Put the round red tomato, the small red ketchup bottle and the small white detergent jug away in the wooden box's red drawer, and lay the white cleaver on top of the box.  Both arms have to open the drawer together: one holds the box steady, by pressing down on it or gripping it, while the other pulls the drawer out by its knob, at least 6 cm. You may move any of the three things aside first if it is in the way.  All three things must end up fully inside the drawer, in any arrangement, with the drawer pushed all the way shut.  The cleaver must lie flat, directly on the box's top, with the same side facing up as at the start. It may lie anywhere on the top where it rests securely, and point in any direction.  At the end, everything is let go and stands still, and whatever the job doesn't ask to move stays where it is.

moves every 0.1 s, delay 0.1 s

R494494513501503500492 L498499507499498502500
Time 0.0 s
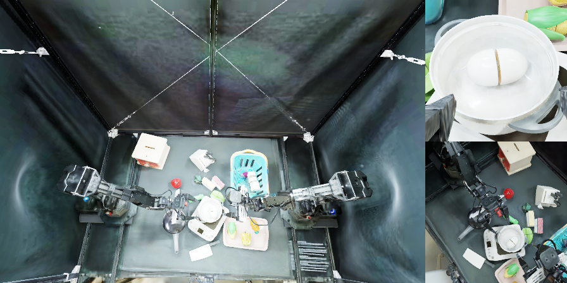C564 R519765299426567503490494401065 L491774295591542495495497400065

R488489526502506501492 L496499514497496504500
R484483533502507502495 L495496518496495504500
R482480535502507502492 L496492521497494503500
R480478535502508503492 L495492520497494503500
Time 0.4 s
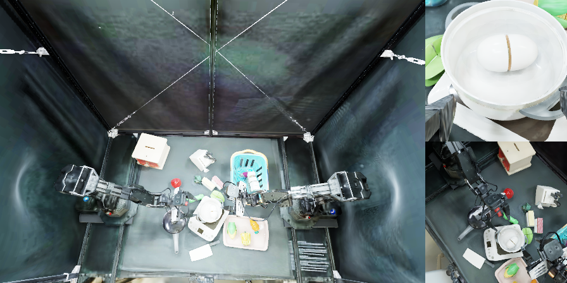C564 R517764306427568509484496401056 L489776298588547496499494400065

R480478535502508503495 L496491520497494503500
R478479535503507503493 L495490522497493504500
R475480535503507503493 L494488524496493504500
R479483529503506502500 L497487520497494502500
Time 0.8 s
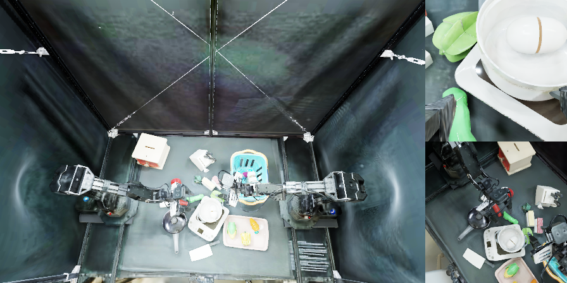C564 R511759318428567517475498403047 L486776305584554501507490401065

R476484528503506502494 L495487523497493502500
R472485529503506503494 L492486525497492503500
R478487522502505503500 L495487520498493502500
R476488522502503504493 L495487520498493502500
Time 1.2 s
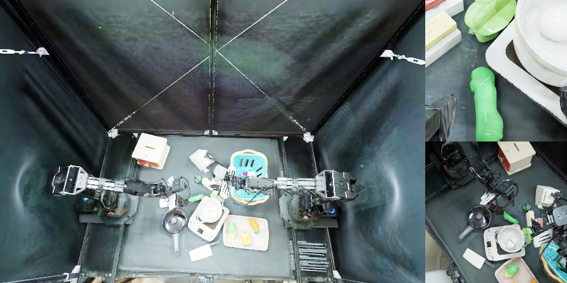C564 R503757328429566524468500405040 L482775312580560505516487402065

R471489523503502505494 L492487521498492502500
R473488522502502505500 L493487521499493502500
R471488522502502506494 L491486522500492502500
R467489523502502506494 L488487524499491503500
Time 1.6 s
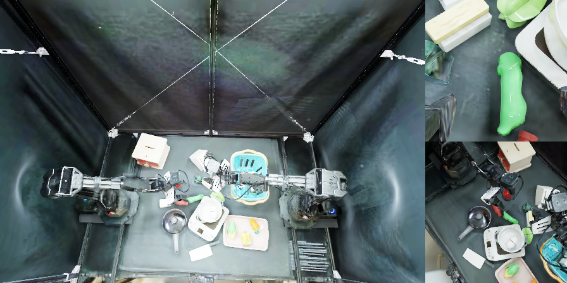C564 R495757335429565528465501406033 L477775318575565510526485405065

R472488518502501506500 L492486520500493502500
R472489519502501506494 L489486522499492502500
R467489520503501506494 L485486524498490503500
R463489522503502507493 L479486528498487504500
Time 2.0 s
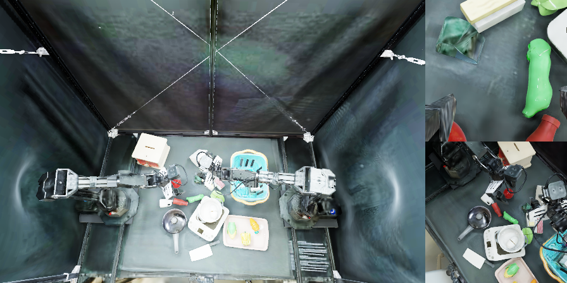C564 R484758342427561530463501407025 L471774326568571517538485409065

R463490521503502506495 L477486528498487505500
R464489520502501506494 L476486526498487505500
R465488519502501506500 L475485525498487504500
R467488519502501506494 L474486524498486504500
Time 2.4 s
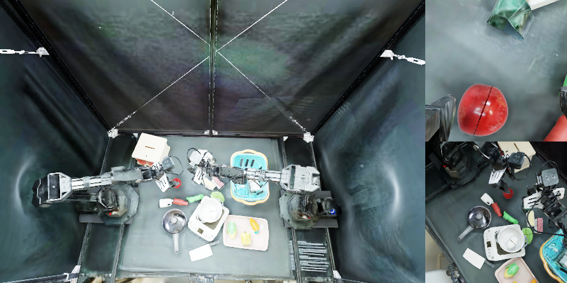C564 R474760347426559532461501408018 L462772333560577523552485416065

R468487519503501507500 L474486524499486504500
R469486518503501507494 L473486521499486505500
R470486518503502506500 L473486519499486504500
R471486517503502506500 L472486518499486504500
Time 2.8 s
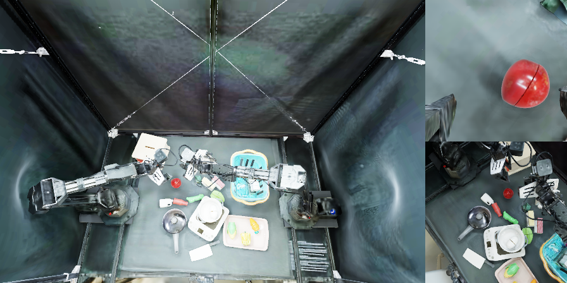C564 R464762353424556534460501408012 L451770340549582530567488426065

R472485517502502507500 L471486518500486504500
R473485517503501507500 L471487516500486504500
R474486518503501507500 L471487515499486504500
R475485519503501507500 L471487513499486504500
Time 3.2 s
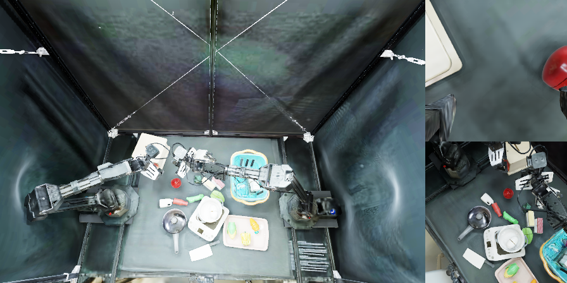C564 R455765357423553536459502409011 L440768345537586536579491439065

R475485517503501507500 L471486512500486503500
R475484516503501508495 L470486510500486504500
R476485515503501507495 L470486509500486504500
R484482511503500506500 L482489507500490502500
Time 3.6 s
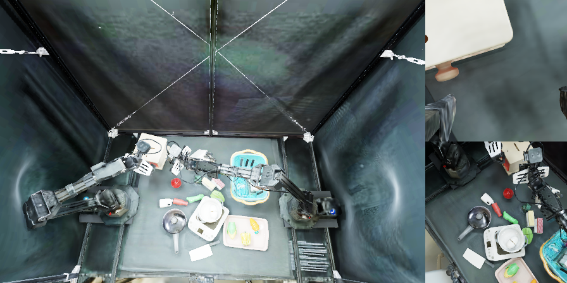C564 R446769362421549538457501410003 L427766348524589540590496456065

R487480511503500506500 L484489505500491501500
R487479510503500506500 L484490505500492501500
R487480510503500506500 L482490505501491502500
R491478508503500506500 L489491505501494501500
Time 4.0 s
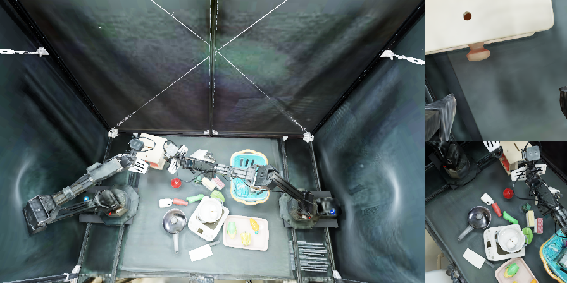C564 R442771364421547538457501410003 L421765348518590540593498464065

R493476507503500505496 L492491504501495501500
R493476507502501505500 L493490505501495500500
R493476506502501506500 L493490504501495500500
R494477507502500505500 L492491504501495500500
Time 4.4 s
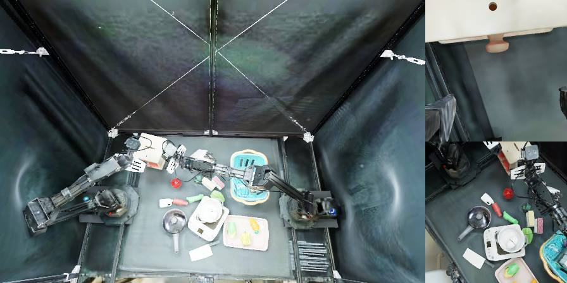C564 R440772366420546539457502410000 L417764348513590541596500471065

R494475507502500505500 L493491504501496500500
R493475507502500505500 L493491504501495500500
R494475507503500505500 L493492504501495501500
R496475506503500505500 L497492504501497500500
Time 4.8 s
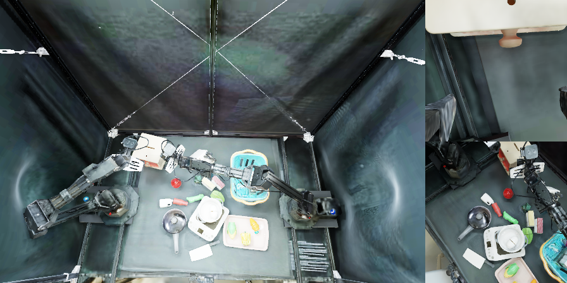C564 R438772366420545539457501410000 L415764348510591541597500475065

R498474505502500504500 L499493505
R498473505502500505500 L501493505
R498473505502501505500 L502493504
R498473504502500504500 L503493504
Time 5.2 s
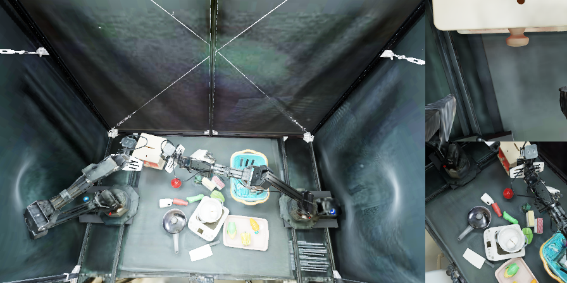C564 R438772367420545539457502410000 L413763349509591541597501477065

R498474503502500504500 L502494504
R498473503502500504500 L502494504
R499473505502500505500 L503493504
R498473503502500505500 L503493504
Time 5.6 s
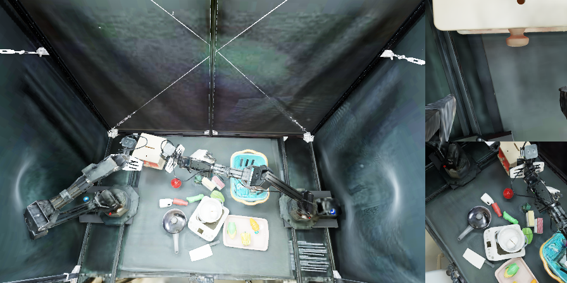C564 R438772367420545539457502410000 L413763349509591541597501477065

R498475503501500504500 L503494503
R499475503501500504500 L503494503
R499474504502500504500 L502494504
R499474504502500504500 L502494504
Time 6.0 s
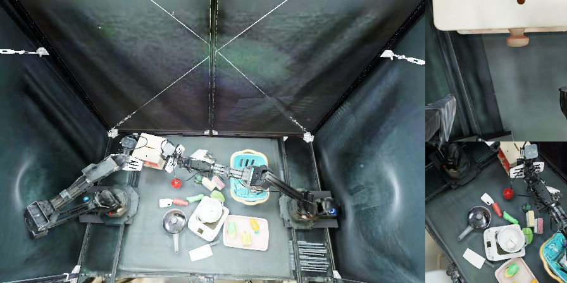C564 R438772367419545539457501410000 L413763349509591541597501477065

R499474504502500504500 L503493504
R499474504502500504500 L503494503
R498473504502500504500 L502494504
R499474504502500504500 L503494503
R499474504502500504500 L503494503
R499474504502500504500 L502494504
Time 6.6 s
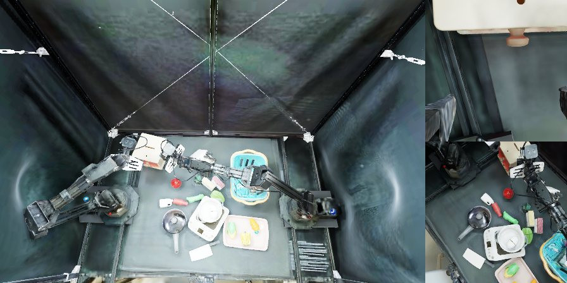C564 R438772367420545539457501410000 L413763349509591541597501477065

R499474504502500504500 L502494504
R499474504502501504500 L503494503
R499474504502501504500 L503493504
R499474504502500504500 L503493504
R498473503502500505500 L503494503
R498474503502500505500 L502494504
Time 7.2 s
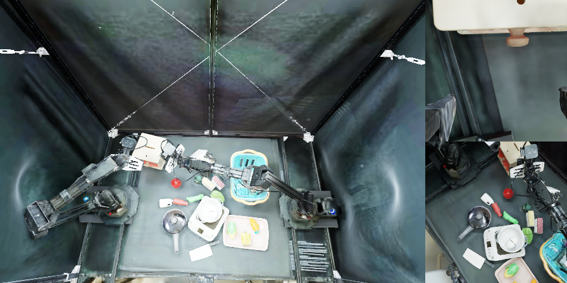C564 R438772367420545539457502410000 L413763349509591541597501477065

R498474503502500504500 L502494504
R499475503502500504500 L503494503
R499475503502500504500 L503494503
R495476504501498503500 L506507506501501499487
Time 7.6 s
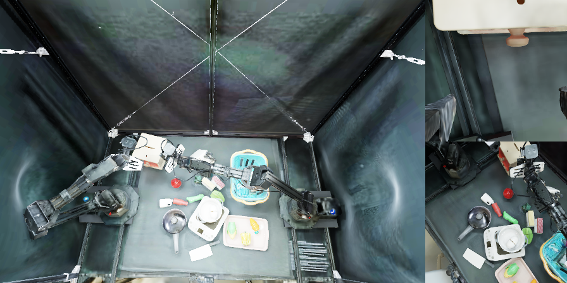C564 R438772367420545540457502410000 L413763349509591541597501477065

R491477505501496503500 L508521509501501499487
R490478507500496503500 L509534509501500500493
R490477509499496503500 L508538509
R493477507499498504500 L506527506
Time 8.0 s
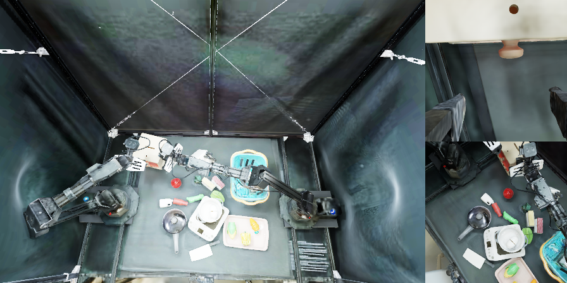C564 R435773367419546535462503408000 L416771351510590542597500477052

R494481506499498504500 L506526506
R494484506500498503500 L507529507
R496492506501498503500 L507531508
R498499505 L506529509
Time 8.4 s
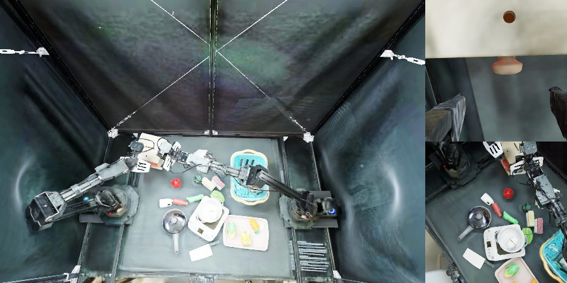C564 R433773368417546532465501406000 L419783353510590542597500477052

R500507504 L504526510
R501514503 L503525511
R502520503 L501522511
R503525503 L501519510
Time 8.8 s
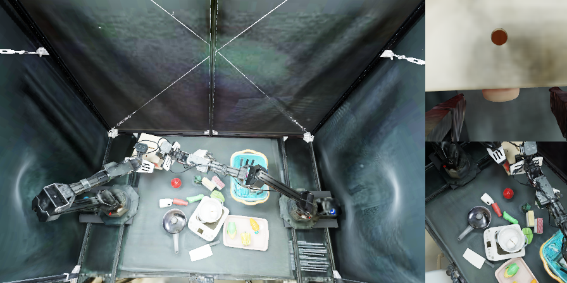C564 R432773369414541532466501406000 L420791356510590542597500476052

R504525502499501497500 L500512507
R505524503499501496500 L500507504
R506525502499501495500 L499503502
R506524502499501494500 L498502501
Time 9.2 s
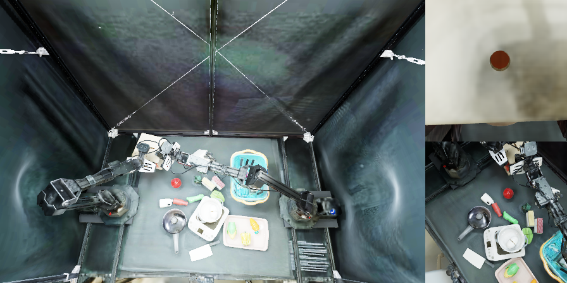C564 R431773369413538532465500406000 L421795358510590542597500476052

R506524501499500494500 L498501501500500501460
R506524502498500494500 L498501501500500500460
R506524501498500494500 L499500501499500500462
R506524502499501494500 L501500500500500500477
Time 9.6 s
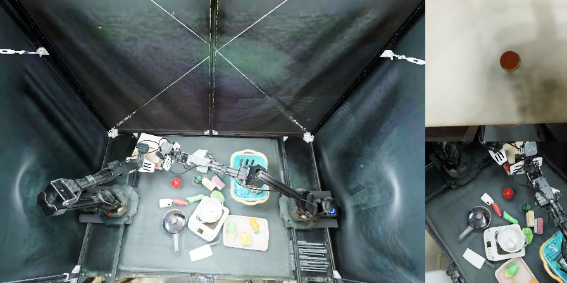C564 R432773369413538532465500406000 L420795358510590542597501476024

R506524501499501494500 L502500500500500500477
R506524501499500494500 L501500500500500500477
R506524501499500494500 L500499494
R506524502499500494500 L498498487
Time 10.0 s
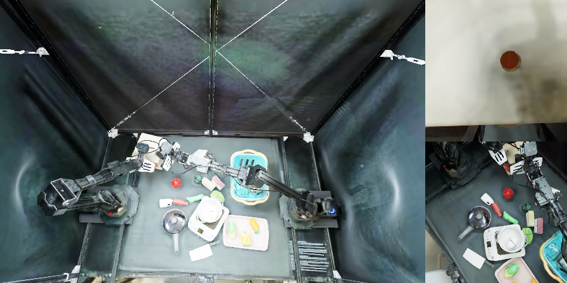C564 R431773369413538532465500406000 L420795358510590543597501476024

R506524502499501494500 L496498479
R506524502499501494500 L495498474
R506524502499501494500 L495498474
R506524501498500494500 L495498475
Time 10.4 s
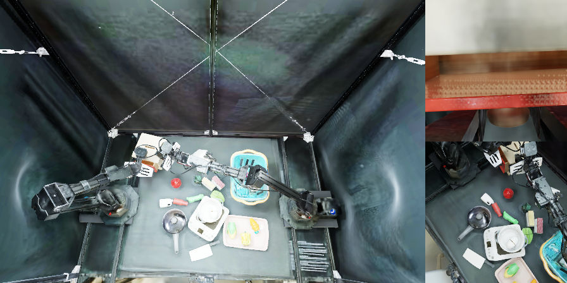C564 R431773369414538533465501406000 L418795350509590542597501477024

R506524502498500494500 L495498478
R506524502498501494500 L496497481
R506524501499501494500 L497498483
R506524501499500494500 L497498484
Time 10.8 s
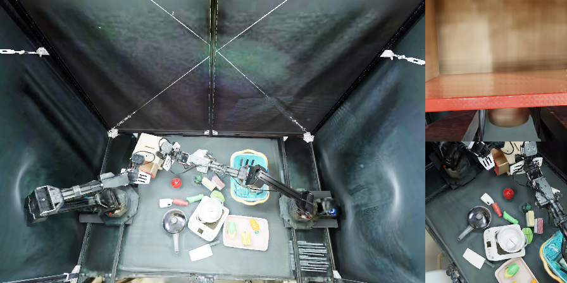C564 R432773369413538532465500406000 L416795342509590542597501477024

R506524501499500494500 L497498486
R506524502499501494500 L497498488
R506524502499501494500 L499498493
R506524502499500494500 L499497494
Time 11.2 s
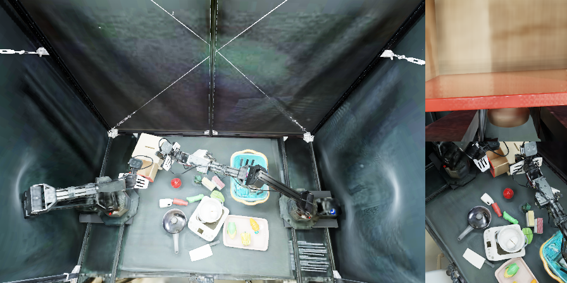C564 R432773369413538532465501406000 L414795337510590542597500477024

R506524502498500494500 L499498494
R506524502498500494500 L499498494
R506525501499501494500 L499498494
R506525502499501494500 L499497495
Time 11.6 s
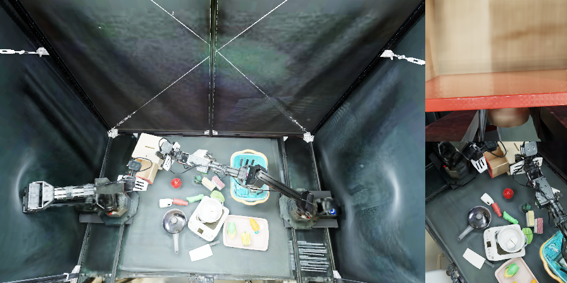C564 R432773369413538532465500406000 L414795334510590542597500477024

R506524501499500494500 L499497495
R506525501499500494500 L500497497
R506524502499501494500 L501498499
R507525503499501494500
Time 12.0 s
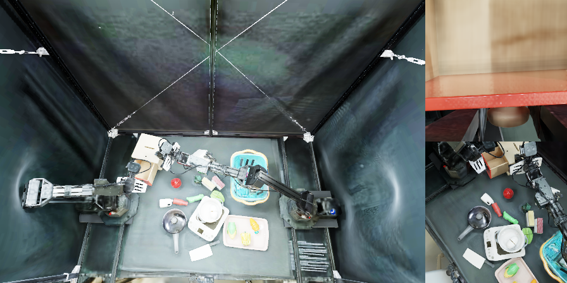C564 R431773368413538532465500406000 L413795332510590542597500477024

R507523504499501494500
R507525504498501494500
R507525503498501494500
R507525504499501494500 L501498500
R507524504499501494500 L501498500
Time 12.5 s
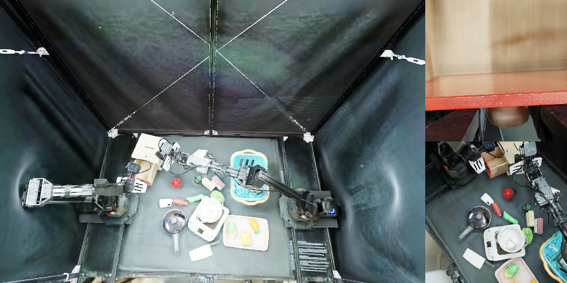C564 R431773368413538532465500406000 L413795332510590543597500477024

R507524504499501494500 L501498501500501500519
R507525503498501494500 L501499501500501501519
R507523504498501494500 L501499501500500500515
R507524503498501494500
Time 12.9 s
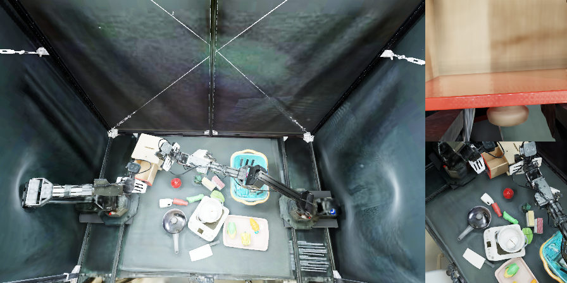C564 R431773368413538532465501406000 L413794332510590542597500476041

R507525503498501494500 L501498501
R507524504499501494500 L501498501
R507524504499500494500
R506509503498501494500 L500491498
R504494502499501494500 L500484494
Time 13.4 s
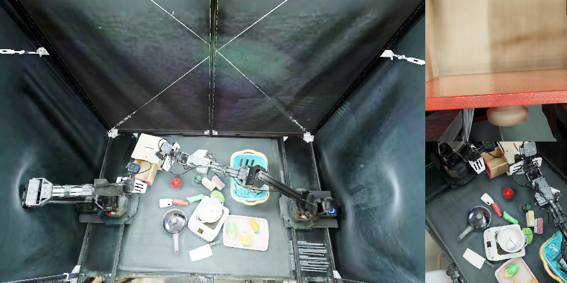C564 R431773368413538532465500406000 L413794332510590543597500477041

R504490502499501494500 L501484494
R504479500500500496500 L501482493
R503463499 L501480493
R502463500 L501485494
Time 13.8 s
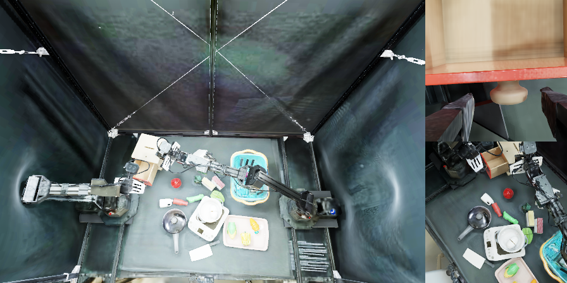C564 R432773368417545532465501406000 L412789330510590543597500476041

R505456498 L505486493500502500500
R508447497502500504500 L507486492499503500500
R511444495501500504500 L513487489498510502500
R512443494502499504500 L516491489497516503500
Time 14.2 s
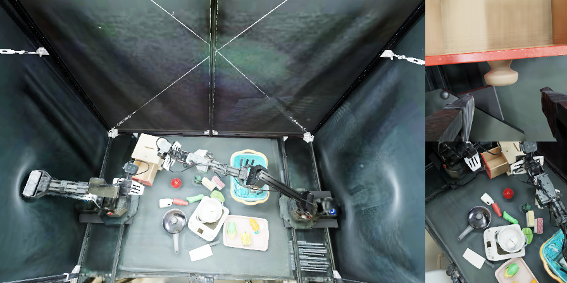C564 R435772368419550531465501406000 L413785327511590542596501473041

R514447494502499504500 L521495488496520504500
R514449494502499505500 L523497488496520503500
R515450494502499505500 L525498489496519503500
R516450494502499505500 L525499489496519503500
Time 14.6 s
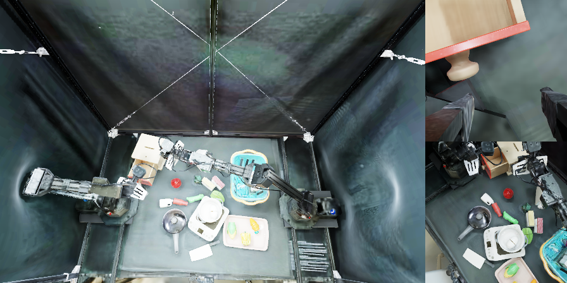C564 R440766365420552530465501406000 L421784322516593533585505447041

R518450494502499505500 L525499489496519504514
R519450494502500505500 L525499489496519503514
R521450494502500505500 L527499488496519503508
R522451494502500504500 L528500488496519503500
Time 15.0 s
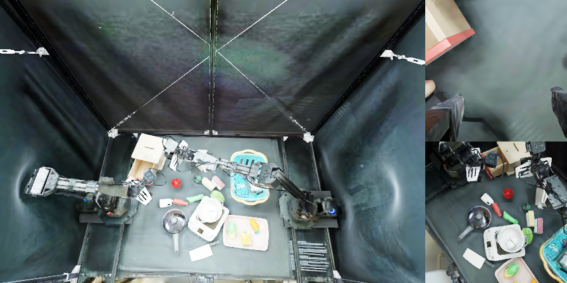C564 R446761363421553529466501406000 L428784318517595525569506427055

R523453493502499504500 L529501487495520503500
R524455492502499504500 L530501487495520502500
R526457493502499504500 L529501488495519502500
R527458494502500504500 L528501488496519502500
